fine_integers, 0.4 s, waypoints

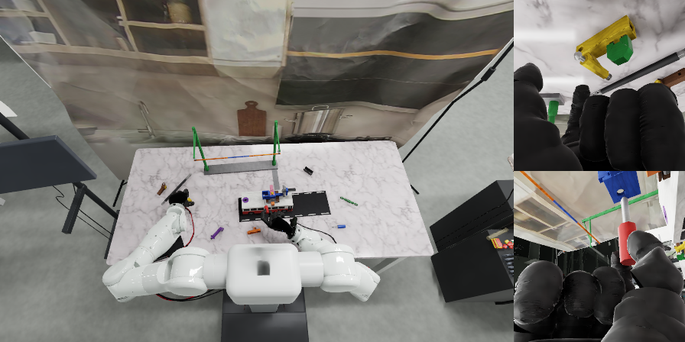R 345 -22 136, 74 56 -37, 2 -57 -82, 14, tips 8 -150 194, -4 -159 184, -12 -132 120, 20 -127 119, 24 -145 107. L 450 376 71, 32 -47 -82, 79 62 -5, 42, tips -22 131 212, -13 177 198, -15 134 118, 3 130 110, 11 131 104. Camera -185 2 1382, 52 1 -85, -2 -100 -2
34510,-2171,13626,-20192,4530,-9078,1447,773,-14975,19382,-447,-15929,18391,-1169,-13214,12020,1997,-12710,11930,2408,-14456,10715,44977,37638,7063,11137,23394,-4152,4208,-2186,13087,21207,-1297,17703,19773,-1476,13439,11800,336,13016,10955,1107,13126,10427

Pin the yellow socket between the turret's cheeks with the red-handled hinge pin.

34521,-2178,13620,-20198,4540,-9068,0,760,-14967,19394,-451,-15941,18399,-1170,-13214,12020,2003,-12712,11940,2408,-14456,10715,44972,42745,5094,10365,23459,-3640,4429,-2154,13102,21201,-1277,17677,19763,-1477,13440,11799,328,13018,10947,1106,13126,10426
